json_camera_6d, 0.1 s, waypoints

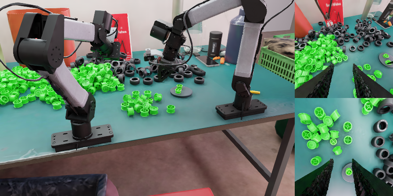R 57 -91 1081, -31 81 50, -2 -54 84, 45. L -147 -172 1057, 11 14 98, 99 7 -12, 47. Camera 547, 0 -88 -48
{"right": {"position": [0.057, -0.091, 1.081], "rotation": [-0.950, -0.251, -0.183, -0.021, -0.535, 0.844], "gripper": 0.045}, "left": {"position": [-0.147, -0.172, 1.057], "rotation": [0.081, -0.988, 0.132, 0.991, 0.065, -0.117], "gripper": 0.047}}

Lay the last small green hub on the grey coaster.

{"right": {"position": [0.017, -0.034, 1.076], "rotation": [-0.946, -0.084, -0.312, -0.236, -0.479, 0.845], "gripper": 0.044}, "left": {"position": [-0.222, -0.213, 1.028], "rotation": [0.013, -0.991, 0.136, 0.999, 0.009, -0.031], "gripper": 0.048}}
